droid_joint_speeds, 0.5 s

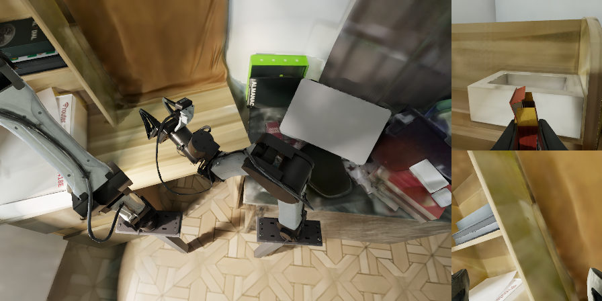R joints 62 105 48 77 12 19, 262 195 279, 61 72 33, 78 -50 -36, 83. L joints 51 83 130 -36 15 -4, 249 466 648, 80 57 19, 58 -82 1, 15. Camera -153 -23 848, 46 2 -89, 6 -100 1

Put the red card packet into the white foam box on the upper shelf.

[0.00, 0.00, 0.00, 0.00, 0.00, 0.00, 0.15, 0.03, 0.04, 0.04, 0.10, 0.07, -0.12, 0.87]
